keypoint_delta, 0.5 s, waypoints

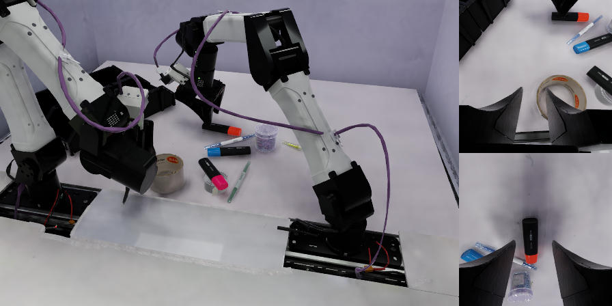R -52 527 945, -16 97 18, 34 -12 93, 56. L -185 496 728, 27 32 91, 96 2 -29, 35. Camera 571, 0 57 82, 100 0 0

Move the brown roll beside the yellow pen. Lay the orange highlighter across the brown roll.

R497526497499498510499498500 L502524502497489504511491501
